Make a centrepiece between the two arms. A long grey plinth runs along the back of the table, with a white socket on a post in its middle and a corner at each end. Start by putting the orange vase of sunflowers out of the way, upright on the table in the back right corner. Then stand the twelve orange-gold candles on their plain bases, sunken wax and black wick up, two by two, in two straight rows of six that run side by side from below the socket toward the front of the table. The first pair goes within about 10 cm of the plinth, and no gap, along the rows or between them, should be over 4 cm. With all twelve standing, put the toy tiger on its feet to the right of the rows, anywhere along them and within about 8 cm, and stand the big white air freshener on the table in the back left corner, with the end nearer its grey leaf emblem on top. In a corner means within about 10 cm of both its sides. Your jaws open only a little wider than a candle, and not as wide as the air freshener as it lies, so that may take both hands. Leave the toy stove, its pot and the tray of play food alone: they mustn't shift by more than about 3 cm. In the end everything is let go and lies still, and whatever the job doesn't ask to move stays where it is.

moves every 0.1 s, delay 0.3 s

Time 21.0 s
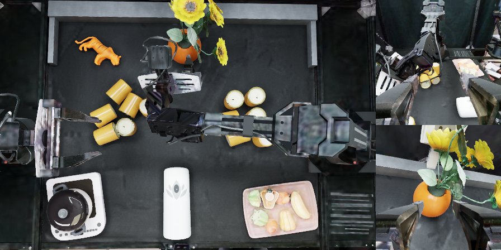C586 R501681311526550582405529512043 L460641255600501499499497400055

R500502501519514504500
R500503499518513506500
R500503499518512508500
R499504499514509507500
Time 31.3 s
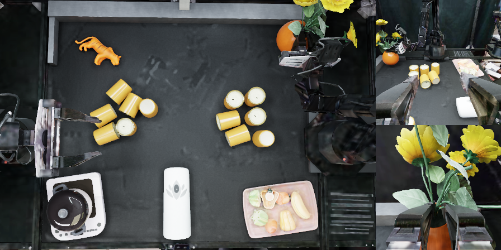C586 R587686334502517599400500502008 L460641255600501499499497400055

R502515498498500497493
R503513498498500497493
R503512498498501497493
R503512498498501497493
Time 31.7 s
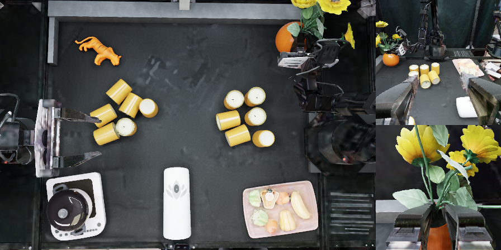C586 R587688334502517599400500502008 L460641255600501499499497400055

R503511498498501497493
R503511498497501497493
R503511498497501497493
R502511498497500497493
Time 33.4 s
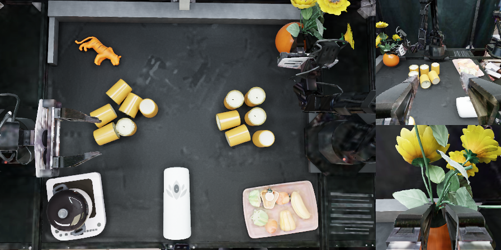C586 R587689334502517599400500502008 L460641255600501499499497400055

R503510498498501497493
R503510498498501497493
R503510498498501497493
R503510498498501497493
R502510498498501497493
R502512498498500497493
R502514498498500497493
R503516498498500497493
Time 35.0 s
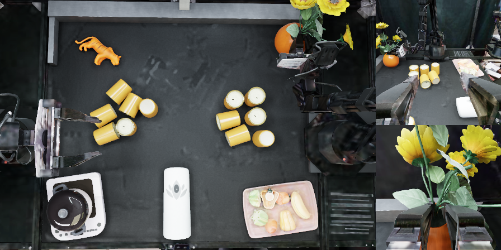C586 R587688334501514599400498502008 L460641255600501499499497400055

R502508500
R502508499499501498537
R502508500499501498537
R502508499498500498528
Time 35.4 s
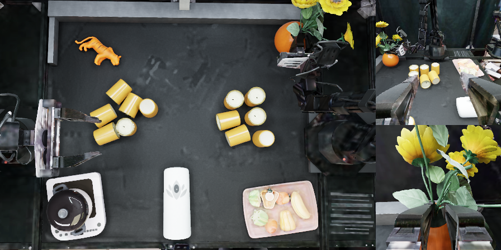C586 R586688334501514599400497502008 L460641255600501499499497400055

R502509499498501498510
R501508499
R502508499
R501508499
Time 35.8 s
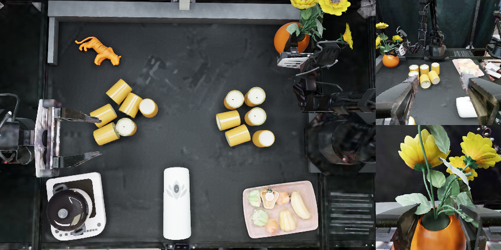C586 R587688334501514599400498502043 L460641255600501499499497400055

R500508499
R500506485 L498505502508500502500
R500504470 L496510504516499504500
R497503459497500499500 L495513506521499506500
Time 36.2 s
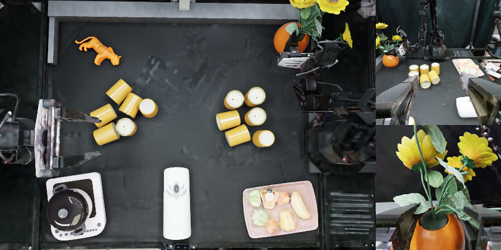C586 R587688334502514599400498502043 L460641255600501499499497400055

R497502456495501500500 L494515505521499506500
R499504469496501499500 L495512504514499505500
R498507473491504502500 L495512504514499505500
R498508474487509504500 L494514505517499506500
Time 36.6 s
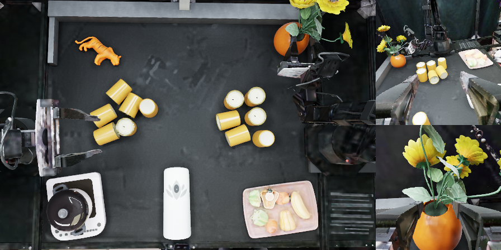C586 R586686324503515599400496504043 L459644257600507500499518402055

R488508470484510508512 L494516506521500507500
R482509470483510509512 L493517506521500507500
R481510471482510509507 L493516506521501507500
R481509471482510510500 L493516506521501508500
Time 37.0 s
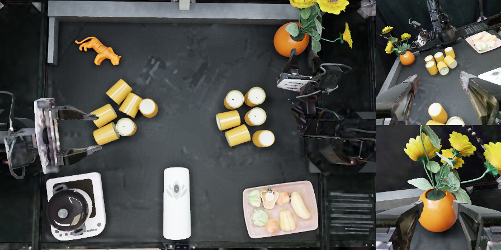C586 R585687315509527596401490512048 L457649258599513503497539408055

R480509471483510510500 L493516506521502508500
R480509471483510509500 L493517506522502508500
R479509470483510509500 L493517507521503509500
R477508470483509509500 L493517507521503509500
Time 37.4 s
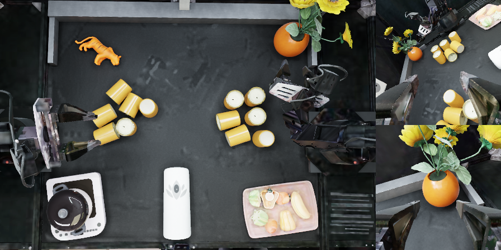C586 R579688305516547587406480528054 L455654260598521505491561421055

R477508470483509509500 L493516507520504509500
R477508470483509510500 L493517506520504510500
R477508470483509510500 L493517506519505510500
R477508469483509510500 L493517507518505510500
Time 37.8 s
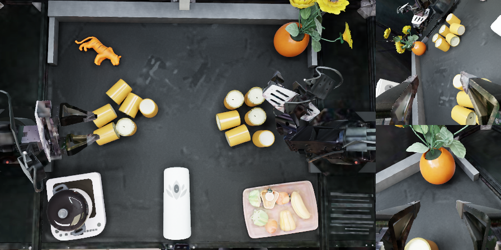C586 R573689296520565573414476545054 L453660262595530509481579441055

R477508469483509509500 L493516507517505510500
R477507469483509509500 L493517506516505511500
R476506470483509510500 L493518506515506512500
R476507470483510510500 L494518506515507512500
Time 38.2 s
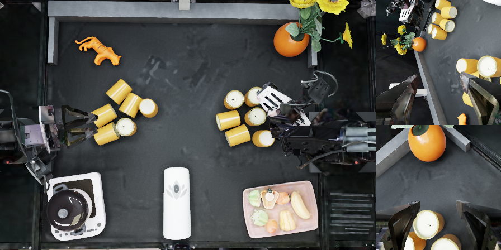C586 R567691287518580557425475560054 L451665264592539512467588466055

R476506471483510510500 L494517506514506512500
R477507471484511510500 L494515505514506512500
R477506472484511511500 L494514505515508512500
R477506471483511511500 L495513505516509512500
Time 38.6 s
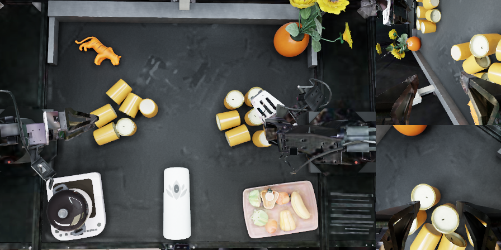C586 R560692277513592538435479573054 L449671267586549514452587489055

R476506472483511511500 L495512506514508512500
R475506472483512511500 L495512505514509513500
R477510473483512511500 L496512506514509513500
R478514474483512511500 L496512506513510513500
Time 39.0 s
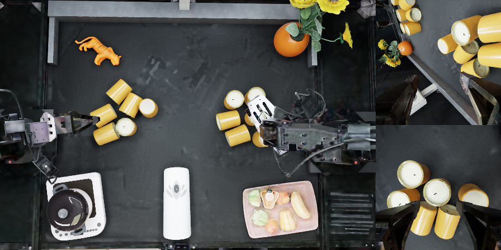C586 R554693267504598519448486584054 L446676269579559516439578512055

R483520481484511509500 L496511506513510514500
R491527486485510507500 L495511506512510514500
R496522492491506503500 L495511505511511514500
R499515496495503500500 L496511504511512514500
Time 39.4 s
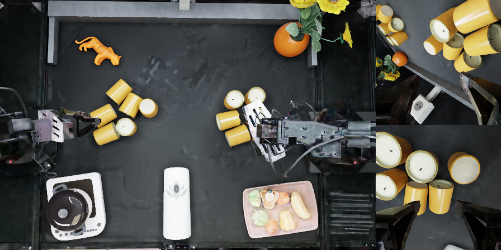C586 R547695259490599500461496592054 L444681271570569517430563534055

R500510497 L496511505510512515500
R500509497 L496512505509513515500
R500509498 L496512504508513515500
R500509498 L496512504507513516500
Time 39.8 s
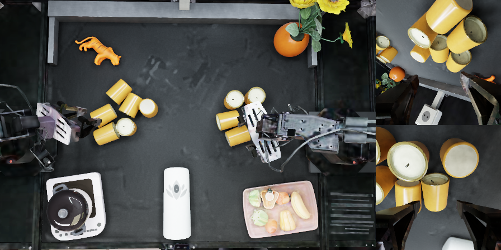C586 R546698258485599494465501594054 L442686273559579518427543553055

R500509498 L497511503507514516500
R500509498 L498511504506514515500
R500509498 L499506503504509509500
R500509498 L499505502503508508500
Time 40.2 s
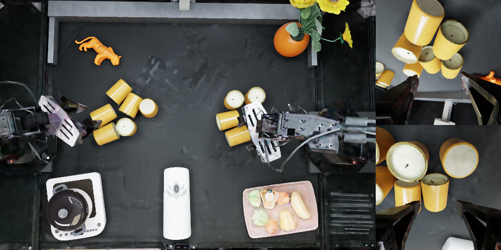C586 R546698258485599493466501594054 L440690274545588517431522569055

R500509498 L499505501503509509500
R500506499 L499506501503510510500
R500505499 L500506501502510509500
R500505499 L500506500502510509500
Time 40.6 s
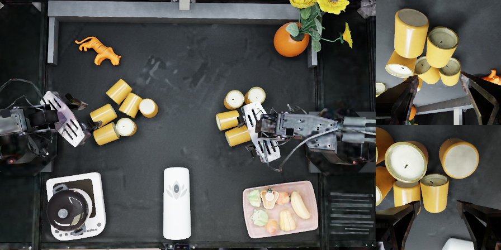C586 R546699258486599493466502594054 L440693275536592516438510578055

R500505499 L500506500502510509500
R500505499 L500503500502507506500
R500505499 L501500499501504503500
R500505499 L501498499
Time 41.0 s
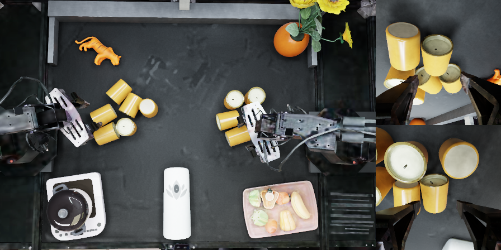C586 R546699258486599493466502594054 L439696275526595515448501585055

R500505499 L501498498
R500505499 L501497498
R500505499 L501497498
R501505499 L501497498
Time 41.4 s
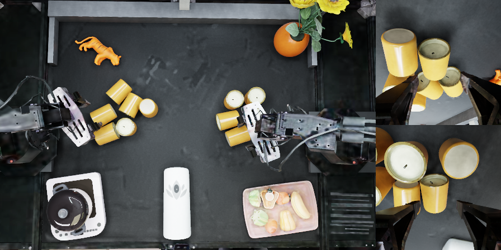C586 R546699258486599493466502594054 L439697276524596515450499586055

R500503499 L502497498
R499503499 L501497498
R500503499 L501497499
R500502499 L501497499
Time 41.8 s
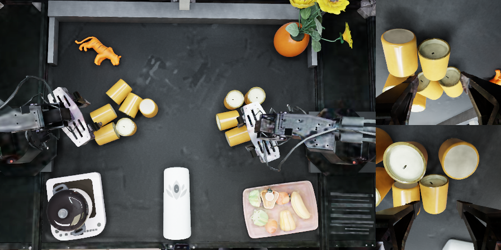C586 R546700258487599493466502594054 L439697276523596515450499586055

R500503499 L501497498
R500503499 L502497498
R500503499 L502497498
R500502499 L501497499
R500503499 L501498498
R500503499 L501497498
R500503499 L501497498
R500503499 L501498498
R500503499 L501498498
R500503499 L501497499
R500502500 L501498498
L501498499
L501497498
L500498498
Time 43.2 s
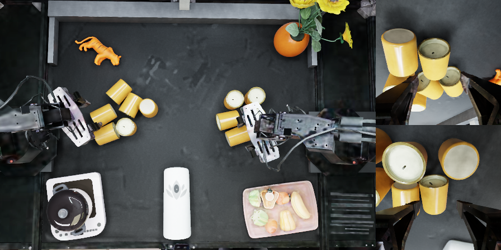C586 R546700258487599492466503594054 L439697276523596515450499587055

R500510499 L501508498
R500519499 L501517497
R500517499 L500517497
R500515500 L498517496
R500513500 L497516497
R501513499 L497515496
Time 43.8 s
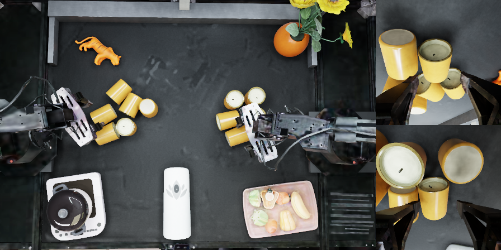C586 R546705258487599492466503594054 L440701276524596515450499587055

R500511499 L497512497
R500508500 L497509497
R501508499 L497508497
R501508499 L496509497
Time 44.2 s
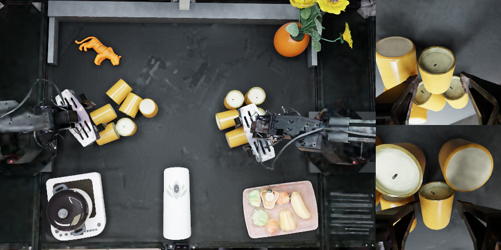C586 R546709258487599492466503594054 L441705276524596515450499587055

R501508499 L496509497
R501508499 L496509497
R500505499 L496506497
R500502499 L496503497
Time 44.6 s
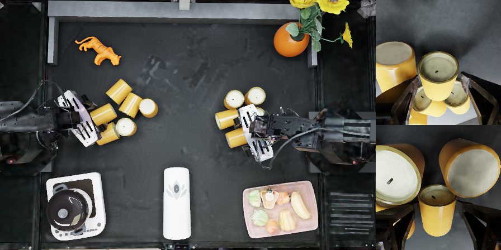C586 R546712258487599493466503594054 L441708276524596515450499587055

L497501497
L497501497
R501500499500500500460 L497501496499500500460
R501500499500500500460 L496501497500500500460
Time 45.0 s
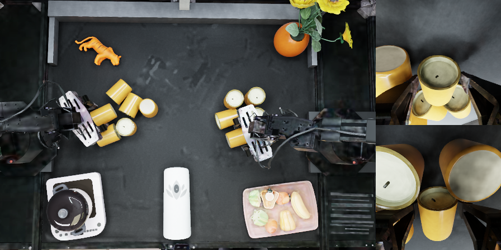C586 R546713258487599493466503594054 L441709276524596515450499587055

R501500499500500500460 L496501497500500500460
R500500499500500500460 L496501497500501500460
R501500499500500500460 L496501497499501500460
L496501496
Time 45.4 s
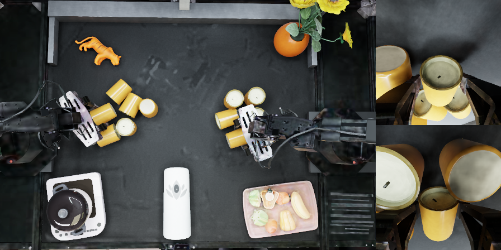C586 R546713258487599493466503594048 L441709276524596515450499587050

L495501497
L495501497
L495501498
L495501498
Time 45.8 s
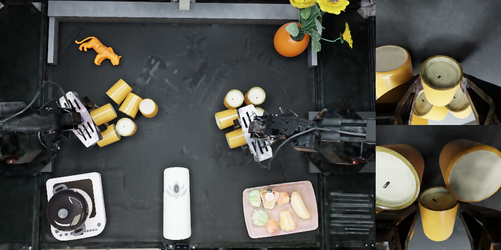C586 R546713258487599493466503594048 L441709275525596514451500587050

L495501498
L495501498
L495501498
R500488501 L496488498
R499476501 L496476498
R495468502503496506490 L499470500500496495490
R490466504505492511490 L503470501500492489490
R489470506507488515490 L505474502499488485490
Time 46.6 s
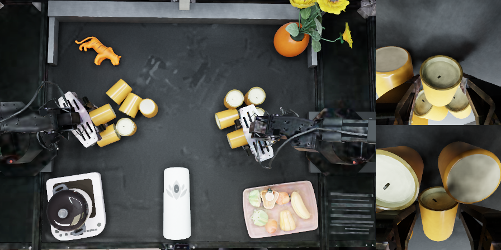C586 R548711257489599492466504594048 L440707275523596514451499587050

R491474506508486516490 L504478503498486483490
R491477508509486516490 L503481504497485483490
R491478510510486516490 L503482505496484483490
R490480515512486515490 L504483506496484484490
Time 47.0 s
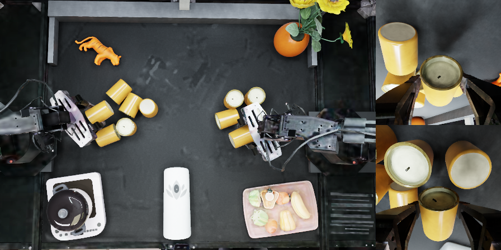C586 R546701259476597497455492589048 L442698275536592517441508580050

R488480518513487515490 L505483508495484484490
R487483523514488514490 L506485510494484485490
R486484526515488513490 L508486511494483486490
R485488529517488511490 L509489512492482488490
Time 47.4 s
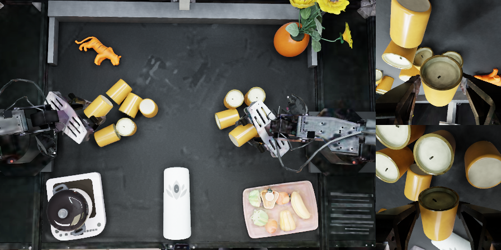C586 R543695263460592503443472577048 L443692277550584521430524567050

R484489531518488509490 L511489513492482488490
R484491531518488508490 L513489516491482488490
R484494531518488507490 L516489517491482488490
R484495532519488505490 L517489518490481488490
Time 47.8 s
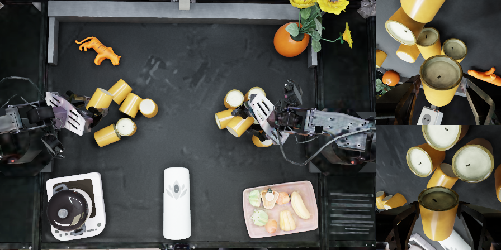C586 R539691271447584512436451560048 L446689281557578525422541548050

R484495532519488504490 L518490518490482489490
R484495531520488504490 L518491519490482489490
R483494532520488504490 L518490519490482488490
R482494532521487503490 L518491519490483488490
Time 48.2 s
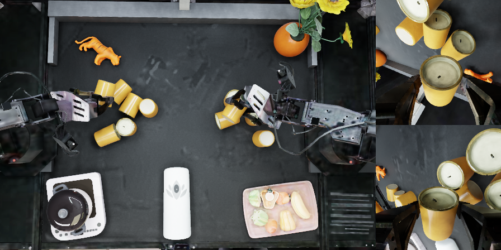C586 R536691281441578521431438537048 L451687286560575529420554525050

R482494532520488503490 L518492519490483488490
R480491533521488503490 L519491520489482487490
R479489533521488503490 L519491520490483486490
R479489534522488503490 L519491520490484486490
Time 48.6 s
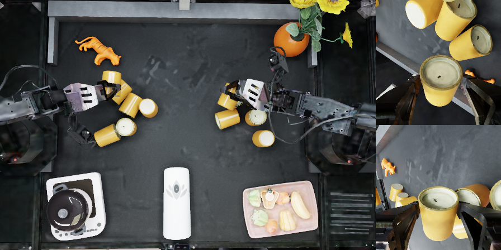C586 R533692291437572528428432512048 L456687292561572532424565500050

R479489533521490503490 L519491520489483486490
R480490534520491503490 L519492520488483486490
R480489535520491504490 L519491521489483485490
R481488535521490503490 L519490521489484485490
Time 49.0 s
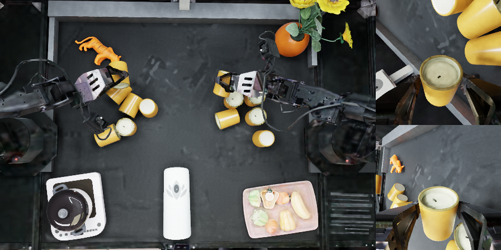C586 R528693300432565533427434482048 L462687298564569535435572476050

R481487534522490503490 L519490521489485484490
R481489533522490503490 L519490522489485484490
R481488534522490503490 L519490521489487484490
R481488535522490502490 L519490521490488484490
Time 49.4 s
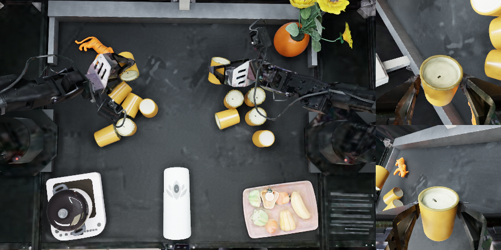C586 R524693310428558538431441458048 L468687304566565539454575453050

R482489535523490502490 L519489521491488484490
R482489534523491502490 L519488521490488484490
R482489534523491503490 L519488521489487483490
R482491533523491503490 L519488521489488483490
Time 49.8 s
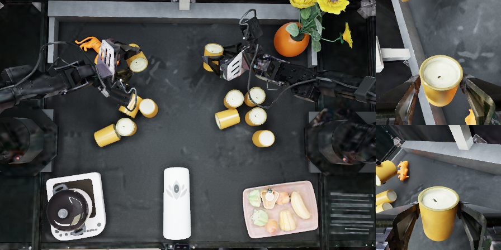C586 R520694319423549541437455437048 L474688311569559541475573436049

R483493533523491502490 L519488521489488483490
R484496532523491502490 L519487522489488482490
R485500530523491502490 L519487522489488482490
R487507525521491501490 L519488521489489482490
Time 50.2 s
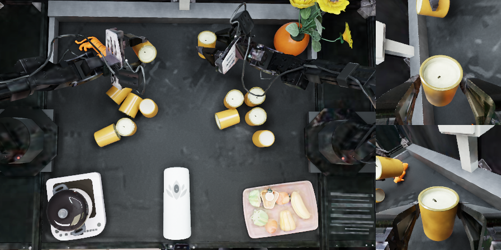C586 R516696328419540542446475420048 L480688317572554543498564423049

R489510522520492501490 L519488522489489481490
R492512517513495502490 L518489522489490481490
R494510513507498503490 L518488522489490481490
R495509510503500503490 L518490521489491481490
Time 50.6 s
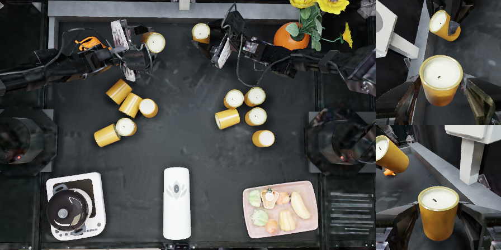C586 R513703335415534541456496410048 L486689324575548545520549415049

R498513507 L518490521488491481490
R501512505 L517495519488492482490
R503511503 L515498518487492483490
R503510502 L513503515487492484490
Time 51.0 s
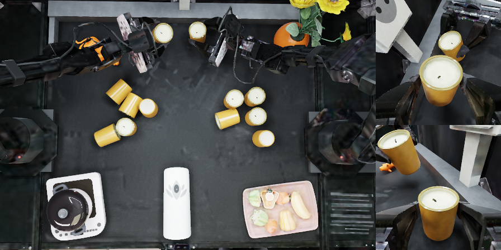C586 R510705338413527541458501409048 L492691330578541547538529412049

R504510502 L511504512488493486490
R503509503 L508497510493495489490
R504510502 L505495507498498493490
R504510502 L504494506501499495490
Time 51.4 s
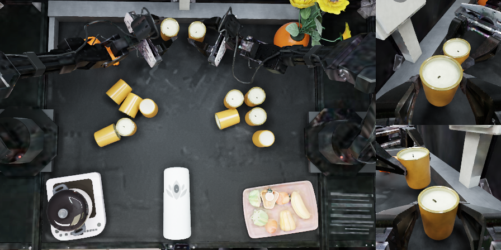C586 R510706338413526541458501409048 L496697335579538548550505413049

R503509503 L503494505502500495490
R503509503 L503492504502500496490
R504510502 L503488504503499496490
R504510502 L503488504503499496490
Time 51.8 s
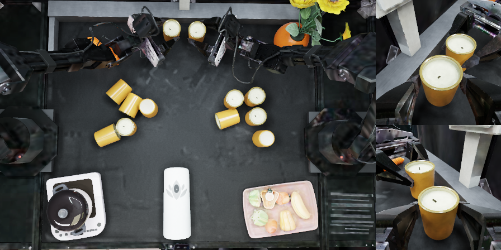C586 R510706338413526541458501409048 L497702336580537548551500414049

R503509503 L503488504503500496490
R504510502 L504490502503500497490
R504510502 L503490503503500497490
R504510502 L502490502502500498490
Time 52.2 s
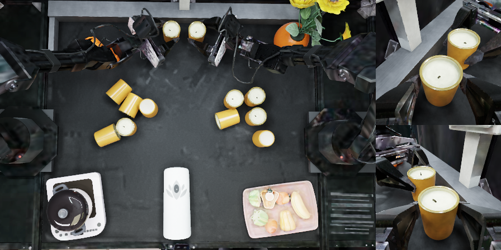C586 R510706338413526541458501409048 L497704336580536548552499414049

R503509503 L502490501
R504510502 L501489501
R504510502 L501490501
R504511502 L501489501
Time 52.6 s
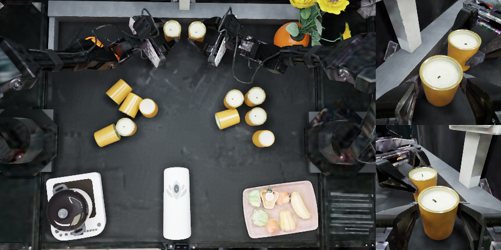C586 R510706338413526541458501409048 L497704337580535549552499415049

R504510502 L501490501
R504510502 L501490500
R504510502 L502489500
R504510502 L501489501
R504510502 L501489501
R504510502 L501490501
R504510502 L502489500
R504510502 L501490501
R504510502 L501490500
R504510502 L501490501
R504510502 L501490501
R504510502 L502490500
R504510502 L501490501
R504510502 L501490501
R503509503 L501490500
R504510502 L501490501
R504510502 L501490501
R504510502 L501490500
R503509503 L501490501
R504510502 L501490500
R504510502499501498514 L501490500502500499514
R504510502499501498508 L501490501502500498506
R504509502499501498507 L501490500502500499506
R501497504 L501490500
R500494504 L501490500
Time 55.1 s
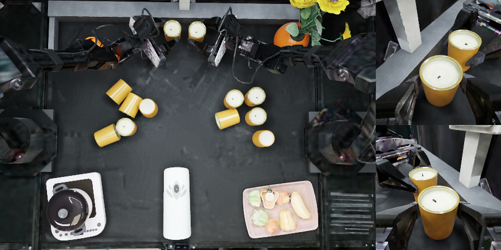C586 R511710337414530541458500409053 L497704337580535549552500415053

R500493505 L501490500
R500493505 L501490500
R510482500 L492480494
R520471495 L483469488
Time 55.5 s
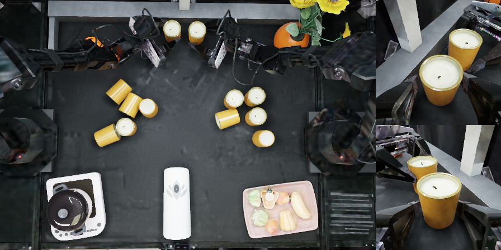C586 R511711337414530540458500409054 L497704337580535549552500415054

R521465492504502496500 L477464480499500501500
R517466492505502491500 L475465475496499505500
R512473492505502490500 L477471475494499507500
R508478487505500489500 L479479469493499508500
R506481483505499487500 L481485462492500510500
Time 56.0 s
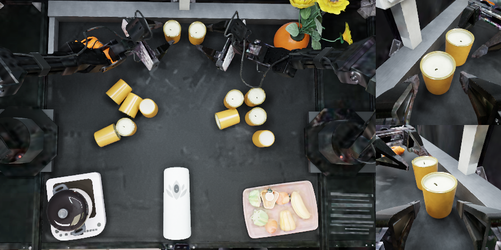C586 R519706334417537542456504410054 L490699332578540548553500415054

R504481484504498488500 L484488464492501509500
R503483483503498488500 L483489463492502509500
R504484482503498488500 L480491462492501510500
R503486482503497488500 L481491463492501509500
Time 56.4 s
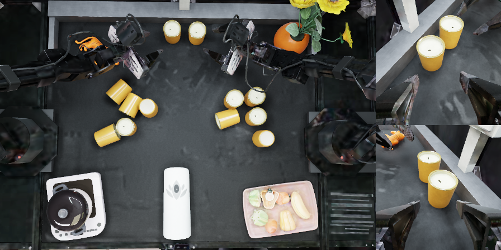C586 R522702329424550543459515410054 L483695321571554544554498416054

R502485481503497489500 L482492461492502509500
R504487480502496488500 L481492461491502510500
R503486481501497489500 L481493463492502509500
R503486481501496488500 L480493462492503510500
